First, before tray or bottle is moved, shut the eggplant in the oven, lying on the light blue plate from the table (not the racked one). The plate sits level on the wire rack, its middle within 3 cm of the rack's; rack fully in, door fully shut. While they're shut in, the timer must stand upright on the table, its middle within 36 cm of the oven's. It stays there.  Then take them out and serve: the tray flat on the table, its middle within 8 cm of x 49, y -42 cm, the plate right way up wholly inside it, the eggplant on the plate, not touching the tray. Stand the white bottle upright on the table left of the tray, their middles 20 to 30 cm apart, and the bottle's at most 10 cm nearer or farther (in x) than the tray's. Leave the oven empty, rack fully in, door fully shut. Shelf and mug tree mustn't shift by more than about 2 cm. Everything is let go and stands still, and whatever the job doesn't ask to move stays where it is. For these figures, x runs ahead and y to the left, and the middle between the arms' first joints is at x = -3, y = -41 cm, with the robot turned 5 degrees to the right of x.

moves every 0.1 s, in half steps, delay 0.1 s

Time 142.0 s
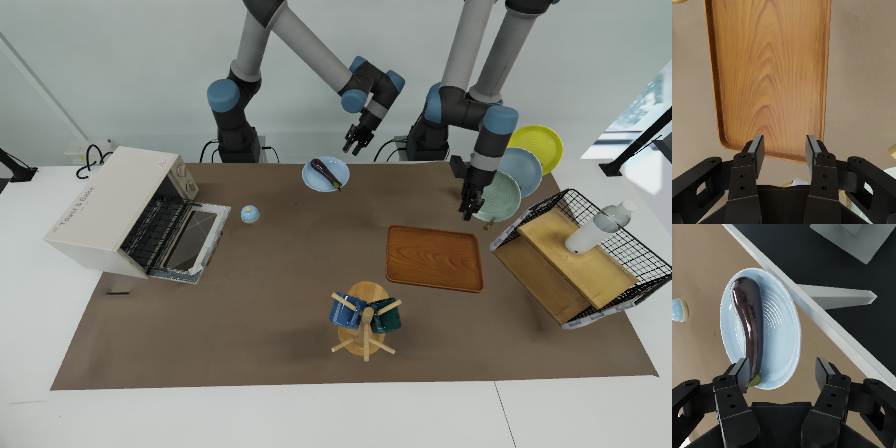C556 R517704477450576458557565550060 L602685389496595468512532594037

R509502530
R506500516
R504498508
R504498504
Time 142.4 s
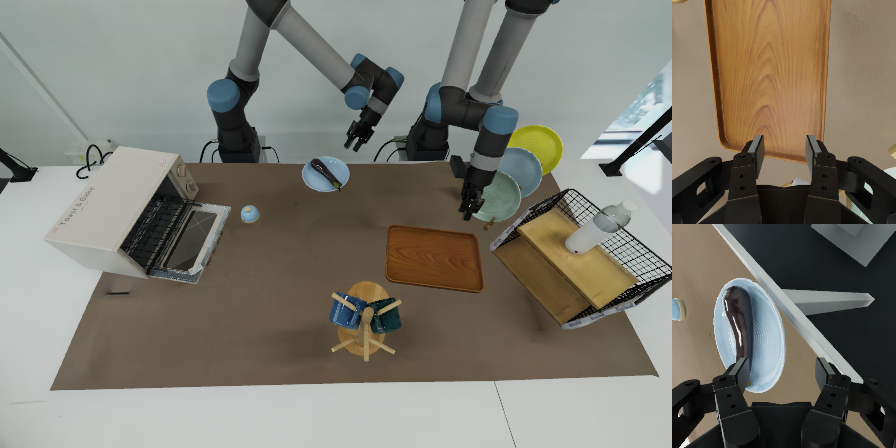C556 R518705481451575456556566551060 L602685389496595468512532594037

R504498502
hold
hold
hold
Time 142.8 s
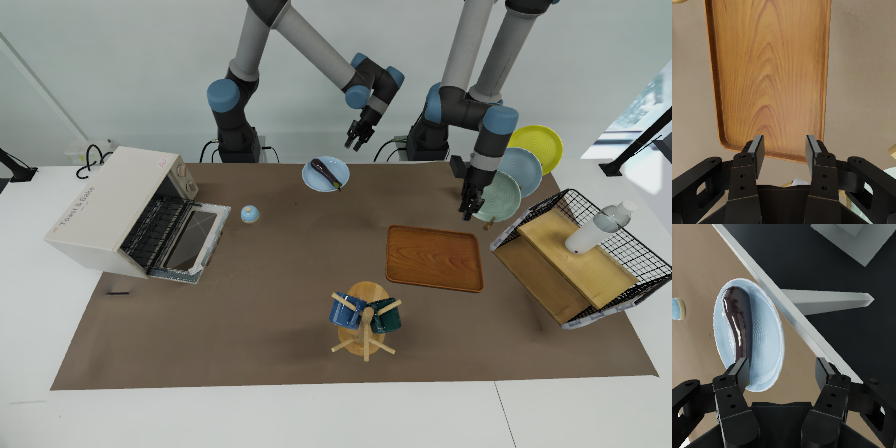C556 R518705481451575456556566551060 L602685389496595468512532594037

hold
hold
R498500500500500500461
R498500500500500500461
R498500500500500500461
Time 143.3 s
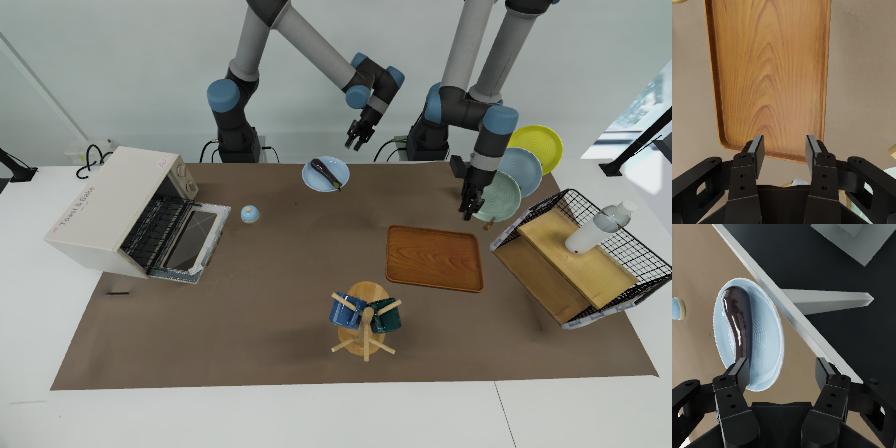C556 R518704481451575456556566551060 L602685389496595468512532594037

hold
R498500500500500500469
R498500500500500500484
hold
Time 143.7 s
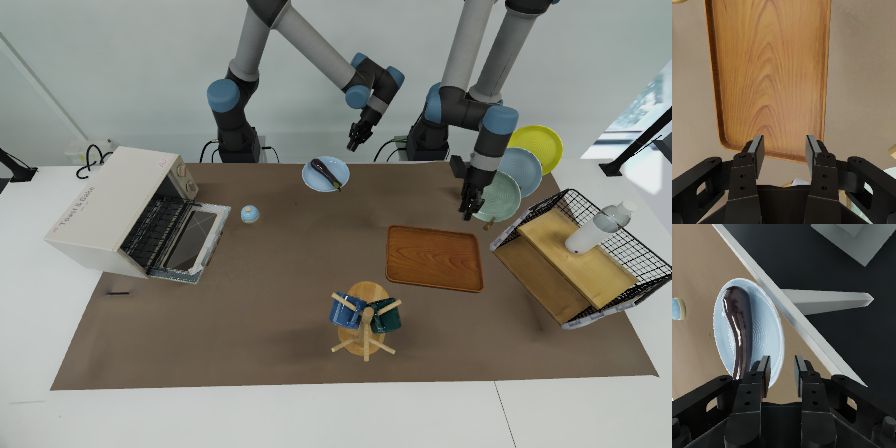C556 R518705481451575456555566551021 L602685389496595468512532594037

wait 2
R492516488
R471554465
R447588445
R438596440
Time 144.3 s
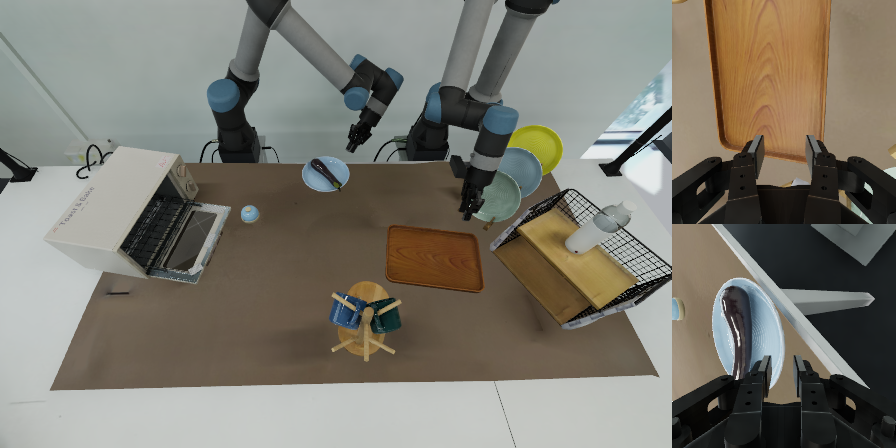C556 R516708479451575456556566551021 L602685389496595468512532594037

R447578453
R463554469
R478530483
R488518492
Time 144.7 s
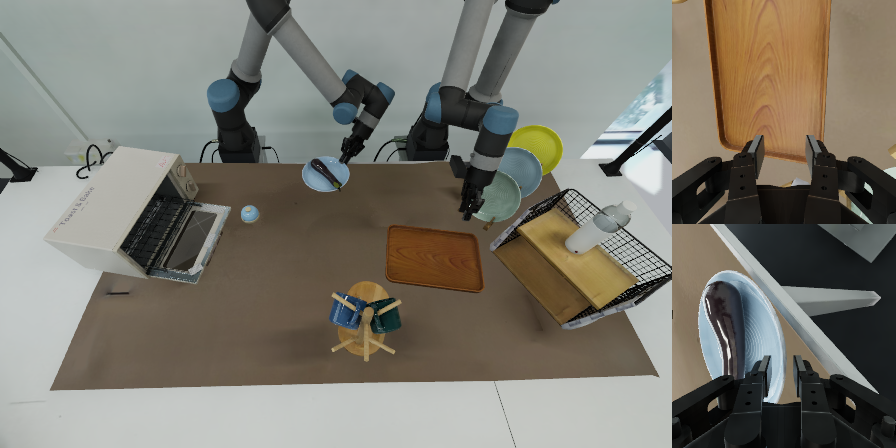C556 R511716473451575456556566551021 L602685389496595468512532594037

R494510496
R496508498
R498506500
hold
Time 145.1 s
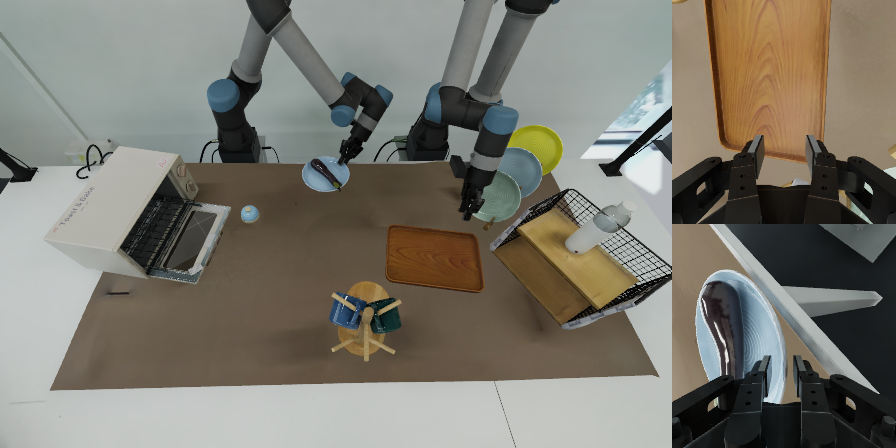C556 R510718473451575456556566551021 L602685389496595468512532594037

hold
hold
hold
hold
R502498500500500500479
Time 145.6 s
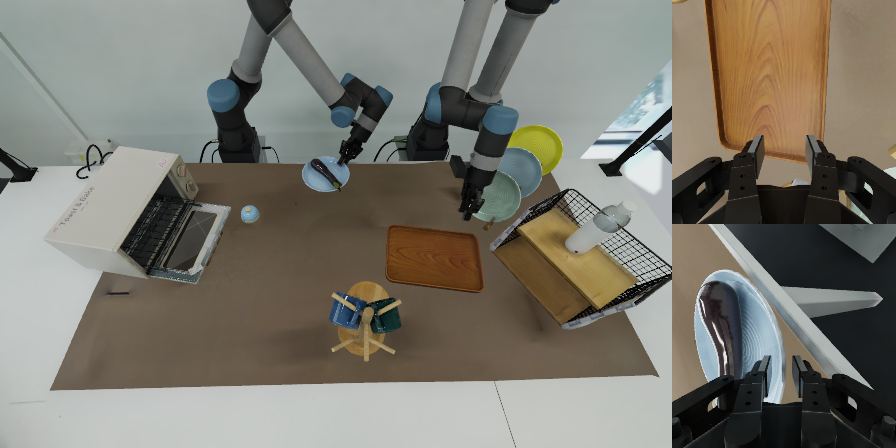C556 R510718473451575456556566551021 L602685389496595468512532594037

R502498500500500500479
R500498500500500500479
hold
R502498500500500498486
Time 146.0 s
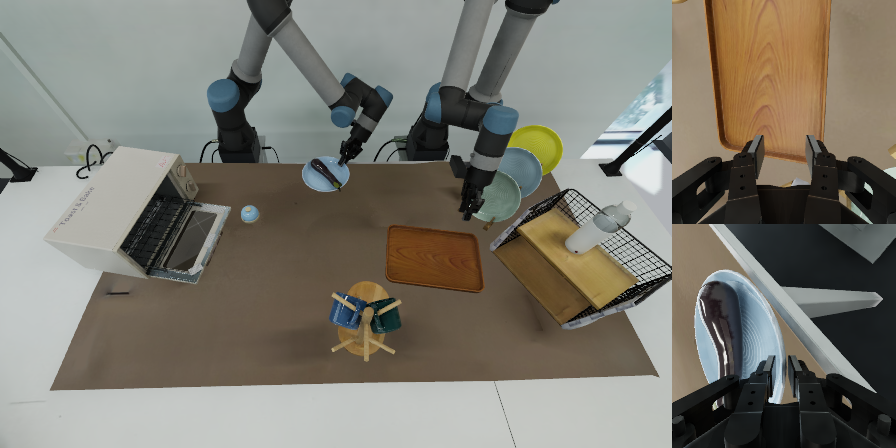C556 R510718473451575456555566551007 L602685389496595468512532594037

R502498500500500498493
R502498500500500498493
R502498500500500498493
hold
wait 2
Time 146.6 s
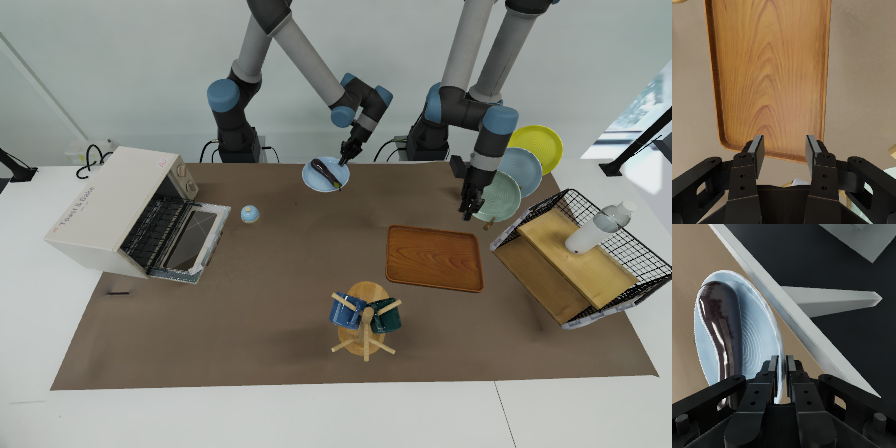C556 R510718473451575456556566551007 L602685389496595468512532594037

hold
R500468500
R498440500
R498412500
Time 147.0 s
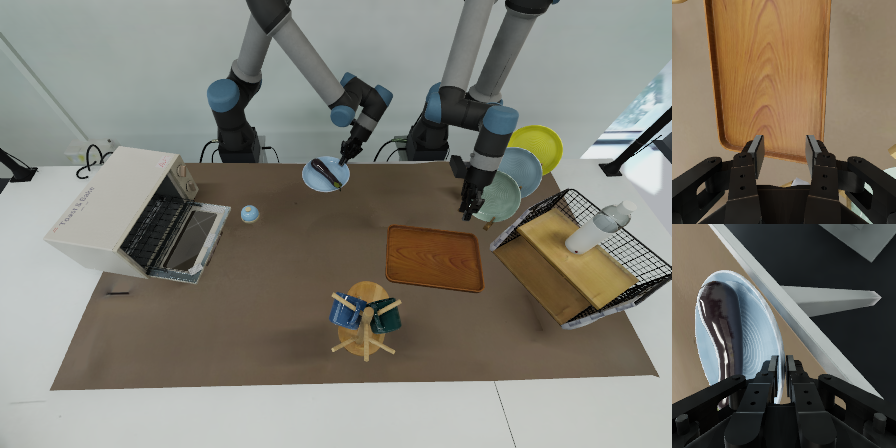C556 R510716473452576456556565551007 L602685389496595468512532594037

R500392500
R500412500
R500436498
R500462498
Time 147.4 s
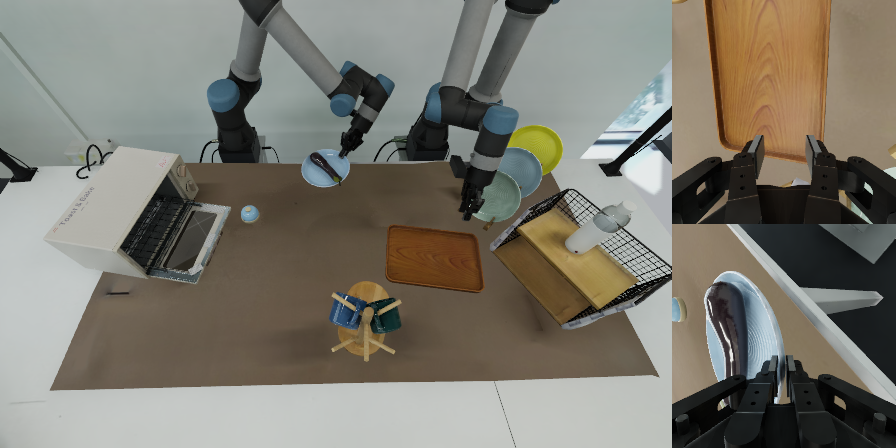C556 R510705473452576456556565551007 L602685389496595468512532594037

R500480498
R502490498
R502494498
hold
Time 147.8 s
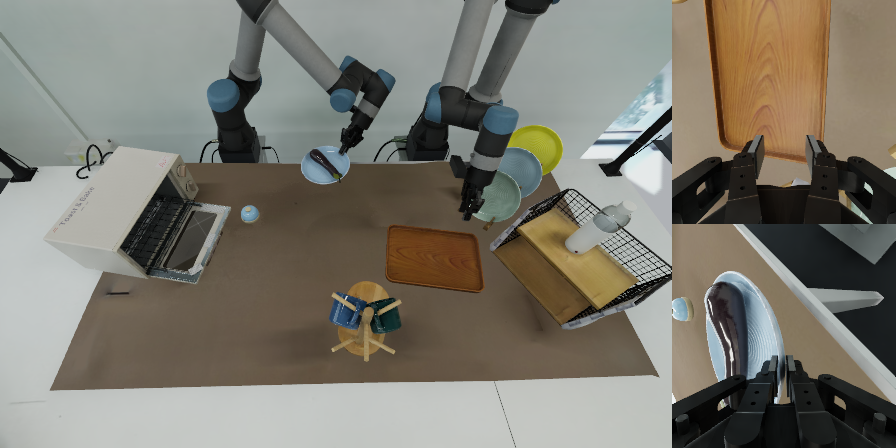C556 R510703473452576456556565551007 L602685389496595468512532594037

hold
hold
hold
hold
